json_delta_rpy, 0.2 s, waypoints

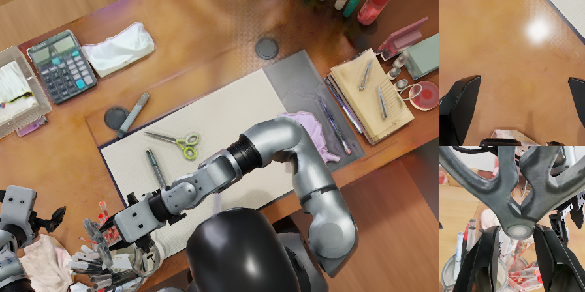R 166 205 231, -7 97 -24, 99 9 8, 26. L 293 330 109, 44 -35 -83, -62 -78 1, 73. Camera 107 15 944, 18 -8 -98, -42 -91 0

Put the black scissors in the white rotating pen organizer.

{"right": {"position": {"x": -13.7, "y": -0.6, "z": -12.4}, "rotation": {"roll": -3.4, "pitch": 4.1, "yaw": 0.8}, "grip": 0.00}, "left": {"position": {"x": -0.3, "y": 0.3, "z": -0.3}, "grip": 0.90}}
